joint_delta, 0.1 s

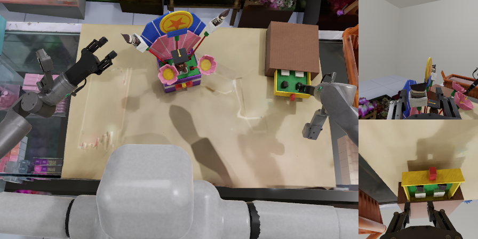R joints 16 103 -21 -111 -52 -44 31, 416 -449 106, 50 -6 -86, 13 99 0, 30. L joints -90 87 108 -116 -100 -26 -31, 445 166 292, 56 -77 29, -83 -54 16, 52. Camera 2 -45 1040, 31 1 -95, 2 -100 -1

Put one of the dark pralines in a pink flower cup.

R442508547514496502480501 L500500500500500500500501
